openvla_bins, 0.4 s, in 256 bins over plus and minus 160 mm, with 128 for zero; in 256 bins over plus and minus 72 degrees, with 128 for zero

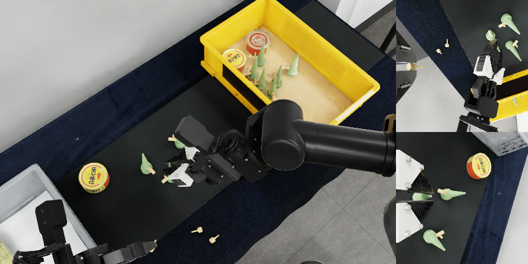R -72 92 1133, -53 13 84, 46 -79 41, 13. L -100 228 877, 62 -4 78, 70 -42 -58, 12. Camera 1117, 0 -45 -89

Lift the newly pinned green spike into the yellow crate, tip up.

132 124 111 125 127 127 0 130 125 130 129 127 131 0
